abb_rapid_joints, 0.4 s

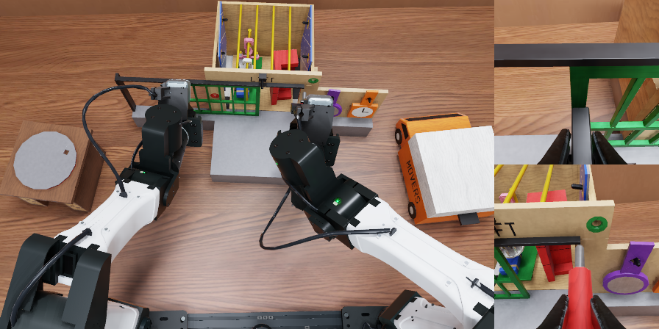R joints 42 80 49 -4 40 26, 360 -77 200, 90 -7 -43, -8 -100 -2, 14. L joints -17 90 41 21 -10 -5, 426 155 133, 87 -8 -48, -9 -100 1, 12. Camera 32 31 893, 33 0 -94, -2 -100 0
T_ROB_R: MoveAbsJ [41.9,79.9,48.7,-3.7,40.1,25.7], vmax, fine, tool0;
T_ROB_R: g_MoveTo 14.3;
T_ROB_L: MoveAbsJ [-16.6,90.1,40.6,20.7,-9.9,-4.7], vmax, fine, tool0;
T_ROB_L: g_MoveTo 11.9;

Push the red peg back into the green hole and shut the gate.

T_ROB_R: MoveAbsJ [37.4,78.6,48.3,-2.8,35.7,20.9], vmax, fine, tool0;
T_ROB_R: g_MoveTo 0.0;
T_ROB_L: MoveAbsJ [-25.8,93.1,44.5,19.2,-19.4,-10.1], vmax, fine, tool0;
T_ROB_L: g_MoveTo 11.0;
